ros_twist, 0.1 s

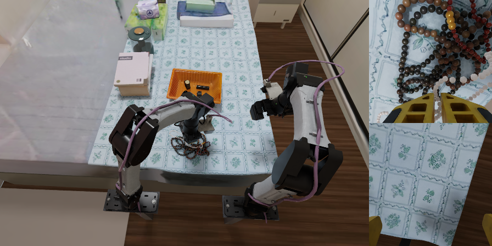R 315 -282 198, 27 9 -96, 25 -97 -1, 94. L 253 15 72, -3 2 -100, -92 -40 1, 5. Camera -138 14 843, 52 3 -85, 5 -100 0

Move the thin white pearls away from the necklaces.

right_twist: {linear: {x: 0.000, y: 0.000, z: 0.000}, angular: {x: 0.00, y: 0.00, z: 0.00}}
right_gripper: {position: 0.094}
left_twist: {linear: {x: 0.000, y: 0.000, z: 0.000}, angular: {x: 0.00, y: 0.00, z: 0.00}}
left_gripper: {position: 0.000}
